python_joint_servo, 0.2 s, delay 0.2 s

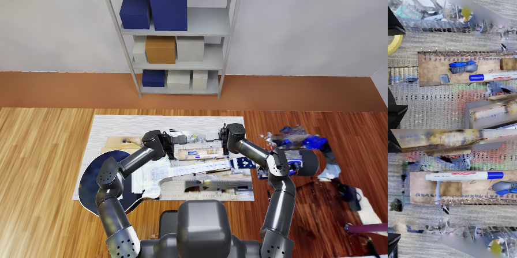R joints -82 -27 105 -72 -20 37 62, 558 -171 89, 1 3 -100, 100 5 1, 107. L joints -69 36 -86 -82 21 42 -56, 528 128 76, 3 -32 -95, -100 -6 0, 98. Camera 59 35 1257, 47 -2 -88, 0 -100 2
right.servo_j([-1.437, -0.473, 1.835, -1.253, -0.341, 0.652, 1.087])
right.gripper.move(0.107)
left.servo_j([-1.201, 0.625, -1.503, -1.435, 0.368, 0.739, -0.977])
left.gripper.move(0.098)

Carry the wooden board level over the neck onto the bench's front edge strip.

left.servo_j([-1.144, 0.540, -1.516, -1.311, 0.350, 0.686, -0.939])
left.gripper.move(0.093)
